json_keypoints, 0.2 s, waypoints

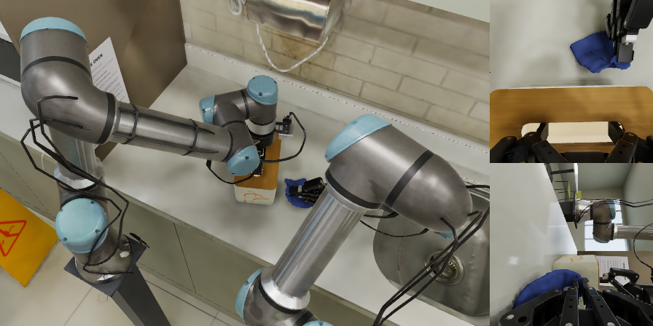R 409 -78 63, -32 94 -14, -4 13 99, 9. L 443 51 86, -1 0 -100, -94 -33 1, 88. Camera -213 -248 1125, 50 27 -82, 47 -88 0
{"right": {"points": [447.1, -190.1, 79.8, 409.2, -79.6, 48.8, 408.0, -75.8, 77.4]}, "left": {"points": [443.5, 50.5, 206.0, 392.0, 32.8, 86.2, 493.5, 68.6, 85.7]}}

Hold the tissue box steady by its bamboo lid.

{"right": {"points": [451.0, -179.9, 79.0, 412.0, -69.2, 52.2, 411.0, -66.5, 72.0]}, "left": {"points": [451.3, 56.8, 189.0, 400.2, 38.2, 69.3, 501.0, 75.7, 68.7]}}
